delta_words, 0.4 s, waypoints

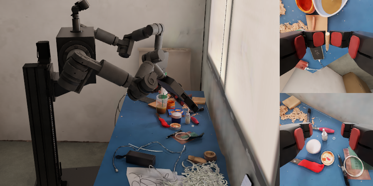R 295 761 1854, 58 74 34, 48 2 -88, 106. L 90 770 2117, -8 99 9, -77 -1 -64, 2. Camera 884, 0 34 94, 100 0 0

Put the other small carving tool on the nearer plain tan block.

R right 12 down 16 away 26 tipnear 3 cw 7 tipleft 3 L right 49 down 50 away 24 tipaway 2 cw 14 tipleft 1 close 2
